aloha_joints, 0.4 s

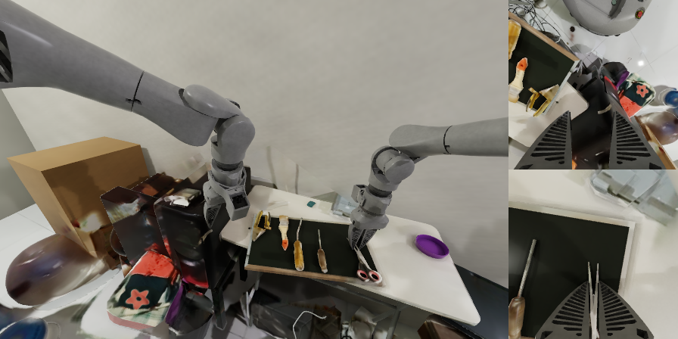R joints 54 -48 -131 -72 141 -59 -28, 536 -335 34, 5 0 -100, 3 -100 0, 14. L joints -75 33 128 -120 -6 16 -66, 506 116 182, 28 15 -95, -45 89 1, 72. Base. Camera 43 27 616, 87 -1 -49, -1 -100 1
[-1.306, 0.568, 2.229, -2.090, -0.112, 0.287, -1.153, 0.60, 0.950, -0.832, -2.280, -1.264, 2.456, -1.027, -0.483, 0.11, 0.000, 0.000, 0.000]

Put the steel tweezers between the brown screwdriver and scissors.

[-1.306, 0.568, 2.229, -2.090, -0.112, 0.287, -1.153, 0.62, 1.012, -0.867, -2.304, -1.380, 2.582, -0.969, -0.634, 0.00, 0.000, 0.000, 0.000]
